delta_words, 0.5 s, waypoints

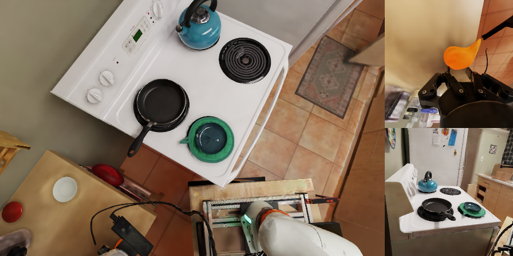R -262 732 -320, -28 91 -30, 77 2 -64, 52. Camera 749, 1 97 22, 100 -1 0

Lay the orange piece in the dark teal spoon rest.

R right 40 up 1 away 24 tipaway 7 ccw 17 tipright 6 open 1
